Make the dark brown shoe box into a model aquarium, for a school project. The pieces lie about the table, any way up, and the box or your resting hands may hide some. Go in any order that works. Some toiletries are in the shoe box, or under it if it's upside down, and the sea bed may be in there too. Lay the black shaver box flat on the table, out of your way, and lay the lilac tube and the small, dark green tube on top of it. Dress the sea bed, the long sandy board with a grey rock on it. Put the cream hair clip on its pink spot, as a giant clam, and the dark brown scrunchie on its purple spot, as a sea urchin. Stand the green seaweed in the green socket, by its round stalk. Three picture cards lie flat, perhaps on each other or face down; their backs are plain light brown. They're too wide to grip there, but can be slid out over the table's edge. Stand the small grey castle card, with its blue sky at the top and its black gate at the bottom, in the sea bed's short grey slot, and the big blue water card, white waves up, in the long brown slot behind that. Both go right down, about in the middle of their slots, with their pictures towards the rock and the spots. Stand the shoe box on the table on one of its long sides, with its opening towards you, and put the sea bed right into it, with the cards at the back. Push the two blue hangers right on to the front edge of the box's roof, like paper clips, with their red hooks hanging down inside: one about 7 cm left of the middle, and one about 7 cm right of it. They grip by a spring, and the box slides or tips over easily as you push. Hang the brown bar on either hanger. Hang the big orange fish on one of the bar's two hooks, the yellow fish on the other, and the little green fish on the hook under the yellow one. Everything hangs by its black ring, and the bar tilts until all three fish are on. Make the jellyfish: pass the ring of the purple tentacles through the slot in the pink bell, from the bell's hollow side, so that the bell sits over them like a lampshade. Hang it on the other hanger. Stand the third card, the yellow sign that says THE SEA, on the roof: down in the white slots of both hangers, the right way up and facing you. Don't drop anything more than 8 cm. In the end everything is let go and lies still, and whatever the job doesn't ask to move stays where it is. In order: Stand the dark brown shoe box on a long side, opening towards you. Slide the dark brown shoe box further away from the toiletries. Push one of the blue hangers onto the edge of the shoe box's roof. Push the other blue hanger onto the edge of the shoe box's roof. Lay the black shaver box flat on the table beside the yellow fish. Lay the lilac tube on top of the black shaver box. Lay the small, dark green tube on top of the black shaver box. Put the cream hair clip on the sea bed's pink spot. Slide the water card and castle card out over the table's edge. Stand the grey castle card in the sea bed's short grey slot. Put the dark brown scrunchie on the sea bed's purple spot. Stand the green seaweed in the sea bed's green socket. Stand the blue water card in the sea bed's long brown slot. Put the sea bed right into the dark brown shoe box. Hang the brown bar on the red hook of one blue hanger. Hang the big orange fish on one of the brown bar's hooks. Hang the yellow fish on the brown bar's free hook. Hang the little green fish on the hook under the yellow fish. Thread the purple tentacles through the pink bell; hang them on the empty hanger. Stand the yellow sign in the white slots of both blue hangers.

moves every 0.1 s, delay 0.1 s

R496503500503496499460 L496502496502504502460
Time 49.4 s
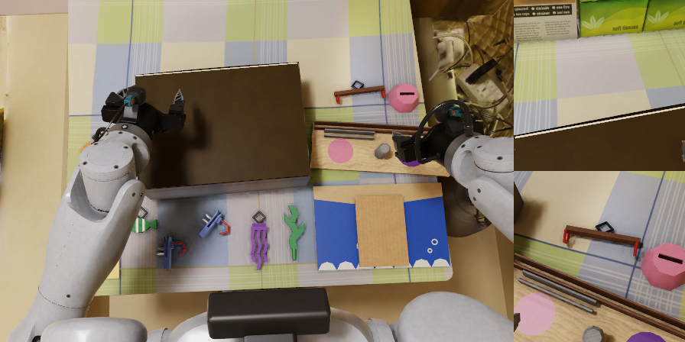C577 R569727322480581555595502532082e621644226 L451732341511560579599497488083e413712220

R491507499505492498460 L492503492504508504460
R489511496504491498460 L487505489504509506460
R491508497503494499460 L491504492503507505460e471472493
R491508497503494499464 L491504492503507505464e473471494
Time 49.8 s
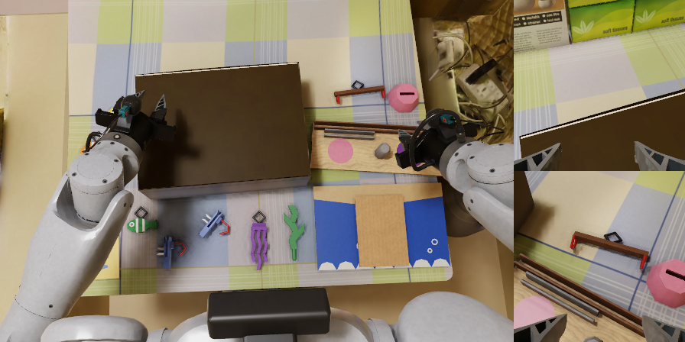C577 R566729322477578558591497541028e621645226 L449733338517556581597503478027e404705216

R489508498505491499481 L491505490504509505482
R488510497505490499500 L488506489504509506500
R493509497503494499500 L490505492502506505500
R492509497503494499500 L490505492502506504500
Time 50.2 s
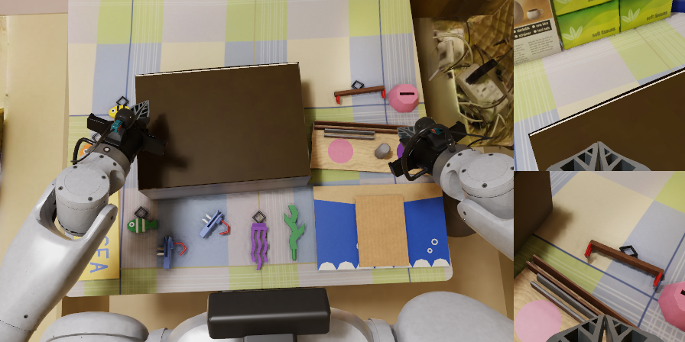C577 R562732321471574561586491551000e621645227 L446734334523553582594511467000e395694212

R490509498505492498500 L490504491504509505500
R489510497505491498500 L487507489504509506500
R492508497503493499500 L491505492502506504500
R493508498503494499500 L491505492502506504500
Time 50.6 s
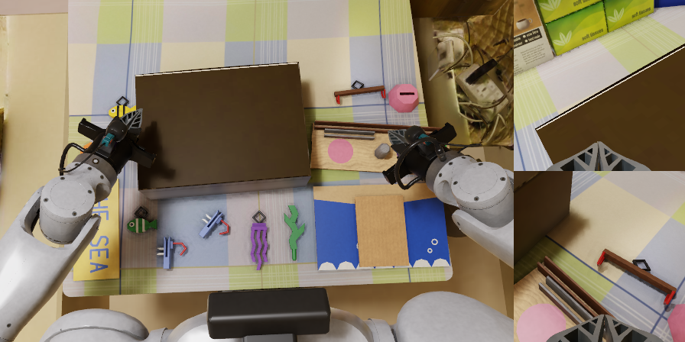C577 R559735321466570563579485559000e622647229 L442735331529550581588518457000e391685209

R491509499504492498500 L490503491505509505500
R488511497505491498500 L488507489504509506500
R492508498504494499500 L491506492502506504500
R492509497503494499500 L491505493502507504500
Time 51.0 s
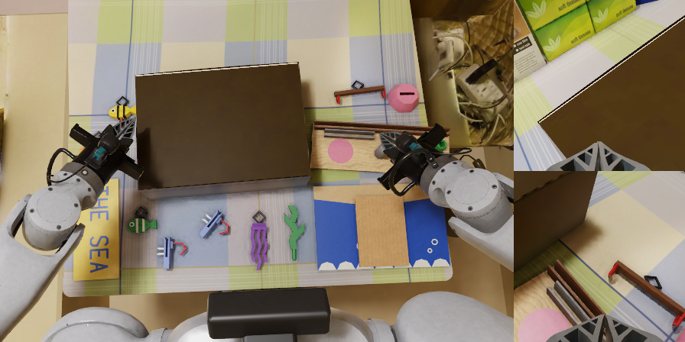C577 R555738320461566564572478566000e622649231 L439736327535548580582527449000e388679207

R490509498504491499500 L490504491504509505500
R489510497505491499500 L488506490504509505500
R493508499504494499500 L491505492503506504500
R492509498503493498500 L491505493503506504500
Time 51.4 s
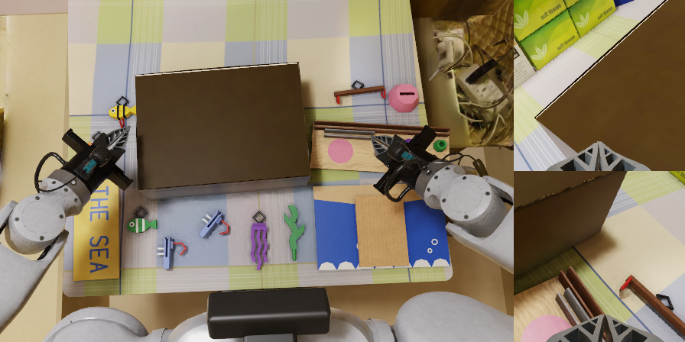C577 R552740320455563564563472572000e622652233 L436738324542546578573534441000e388675205

R489509498505491498500 L492505491504509504500
R488510497506490498500 L489507491504509505500
R488512497505490498500 L490508492504509506500
R488512498505491498500 L491508492504509506500
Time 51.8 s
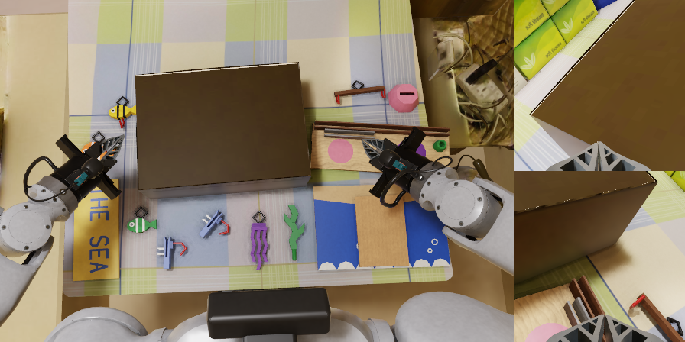C577 R548744319448559562552464577000e622655235 L433740320549544575562543435000e387673204

R488511499505491498500 L492508492504508505500
R489511498505491499500 L493510492504509505500
R490511498505491499500 L494512492504510505500
R490512498505491498500 L494513493505510505500
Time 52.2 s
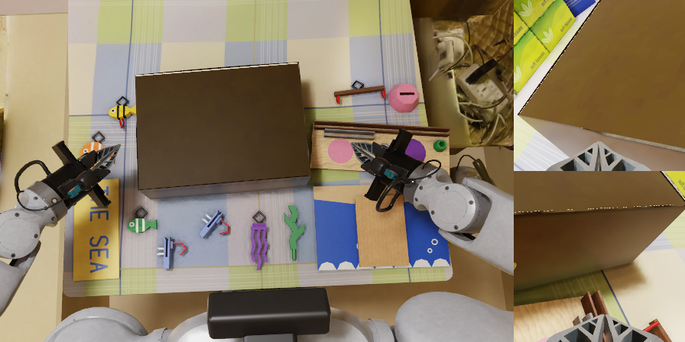C577 R543747319441555560540456580000e621660238 L431743317556543571550551430000e387672205

R493507499503495499500 L496508496503506503500
R493507499503495499500 L498507498501503502500
R491509499505492498500 L500507498502504503500
R489512499505492498500 L500509498503505503500
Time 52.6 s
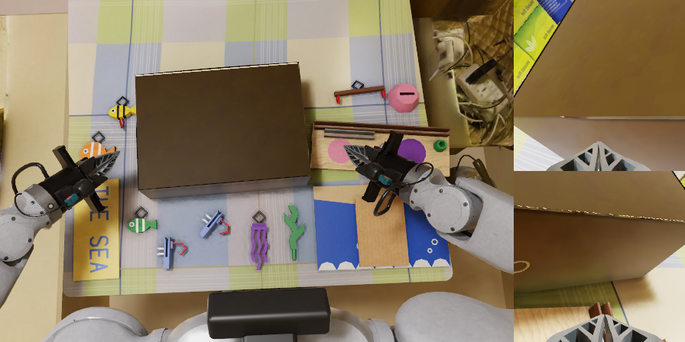C577 R540750318437552557531449581000e620663240 L430747315560543568541556428000e386672208

R490511500504493499500 L500507499502505502500
R491510500504493499500 L499509498503506503500
R492511500504493499500 L499512496504507504500
R493508499503495499500 L499510498503505503500
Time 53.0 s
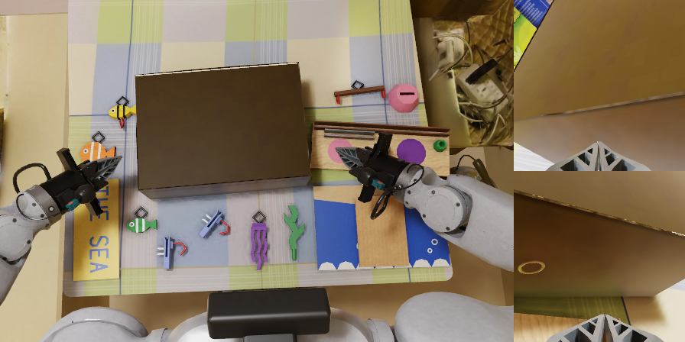C577 R537754318432550553520443579000e619667243 L430751313564543564531561427000e386674210

R495506499502497499500 L501509500502504502500
R496505500501497500500 L503511500503505502500
R496505500501497500500 L503514499503506503500
R496505500502497499500 L503514500503506503500
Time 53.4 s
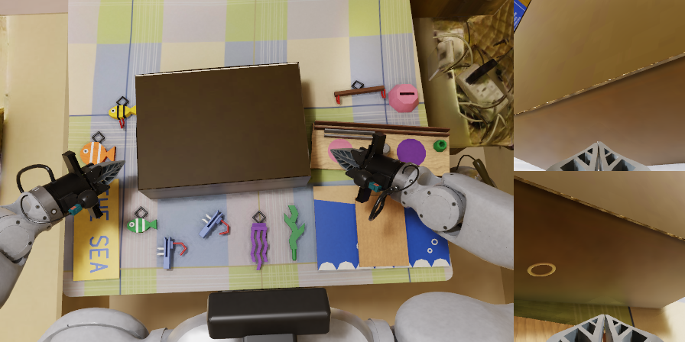C577 R535757318429549551516440579000e618670245 L431756312567544560523565428000e388679211

R496505500502497499500 L503513500503505502500
R496504500501497500500 L503511500502504502500
R495505500502496499500 L503511500502504502500
R495507500503496499500 L503511500503505502500
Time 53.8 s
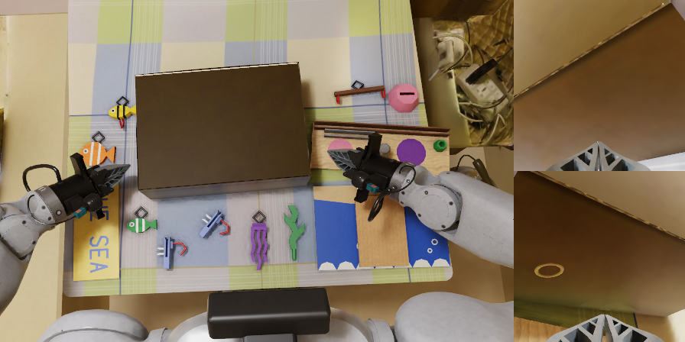C577 R533758318428548549511438578000e617672246 L432761312569544557515568429000e390685212

R494507501503496499500 L503512500502504502500
R494508500503496499500 L503510501502503502500
R494506500502496500500 L503509500502504502500
R495506500502496500500 L502508500502504501500
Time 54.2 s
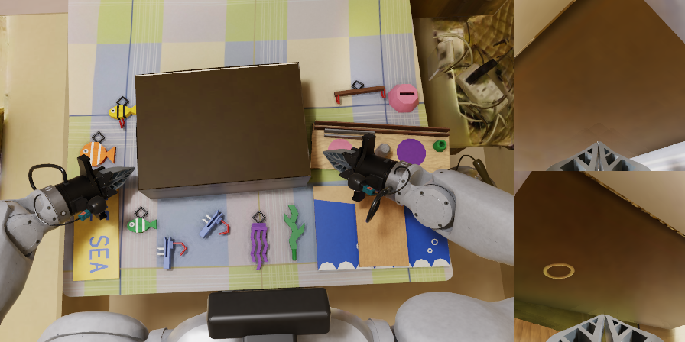C577 R531761318425547547506434575000e616675247 L433766311571545553508571430000e392689214

R496505500502497499500 L502507501502503501500
R496505500501498499500 L502506501502502501500e500501506
R497503501 L502504500e498498506
R497503501501498500500 L500503499
